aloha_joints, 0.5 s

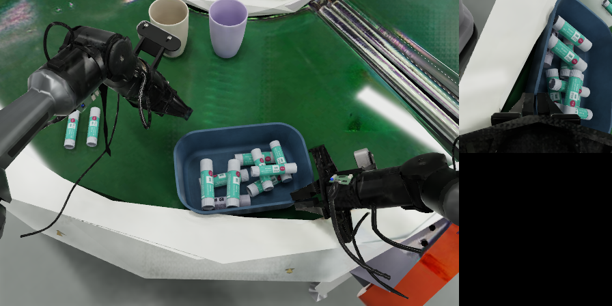R joints -1 94 -37 63 46 12, 266 -167 71, 20 63 -75, 81 33 49, 4. L joints -25 117 -96 -9 53 13, 427 71 123, 30 -26 -92, 57 82 -4, 26. Camera 3 2 730, 47 -7 -88, -3 -100 6
[-0.445, 2.046, -1.672, -0.154, 0.928, 0.223, 0.30, -0.022, 1.633, -0.639, 1.103, 0.806, 0.206, 0.04]

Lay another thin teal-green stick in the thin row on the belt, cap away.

[-0.675, 2.195, -1.876, -0.402, 0.977, 0.741, 0.30, -0.022, 1.633, -0.639, 1.103, 0.806, 0.206, 0.01]
